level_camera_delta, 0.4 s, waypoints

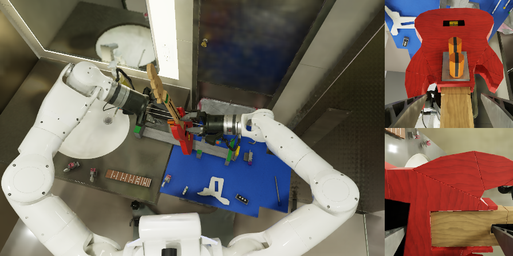R -17 831 426, -96 24 13, -24 -97 4, 75. L -83 770 431, 79 60 -8, 9 2 100, 58. Camera 1083, 1 90 44, 100 -1 0

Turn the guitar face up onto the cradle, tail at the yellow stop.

R500500500500500500459 L484491503499498502501
